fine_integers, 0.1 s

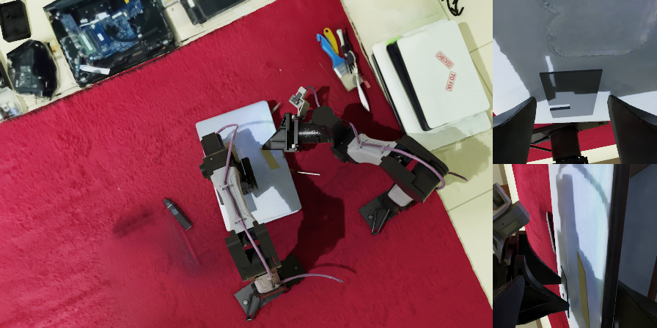R 330 -1 80, 56 75 -36, -15 -34 -93, 72. L 254 143 58, -23 -11 -97, -23 -96 16, 64. Camera 188 153 1461, 10 -5 -99, -56 -83 -1
32951,-68,8046,-18933,5407,-4788,7174,25430,14348,5757,29621,-3786,-3228,6362

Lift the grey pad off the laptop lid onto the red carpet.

33041,220,8643,-18801,5325,-4754,7090,24997,14183,5009,29975,-3857,-3375,5859
